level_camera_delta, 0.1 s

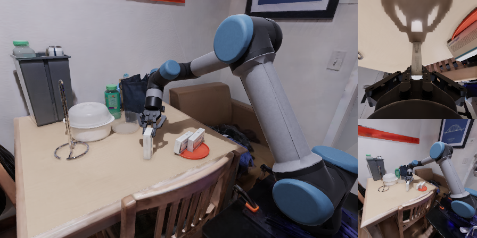R -101 422 768, -5 70 -71, 100 0 -7, 26. Camera 526, 2 41 91, 100 -6 0

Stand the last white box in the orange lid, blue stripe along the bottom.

R500498500500501501499
